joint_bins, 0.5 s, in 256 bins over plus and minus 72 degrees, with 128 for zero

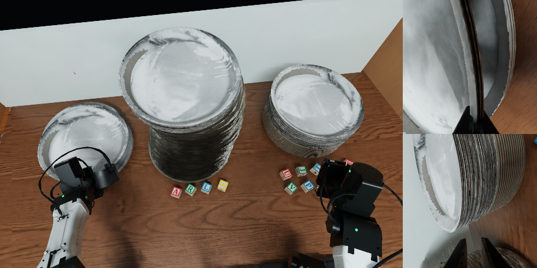R joints -23 47 47 -35 -6 88, 267 -345 251, 79 -25 -56, -53 19 -83, 13. L joints 17 86 49 -18 -2 89, 352 373 102, 53 22 -82, -77 -26 -58, 4. Camera 54 11 912, 46 -3 -89, -10 -99 -2

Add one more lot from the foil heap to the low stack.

128 128 128 128 128 128 35 128 127 131 125 129 128 0
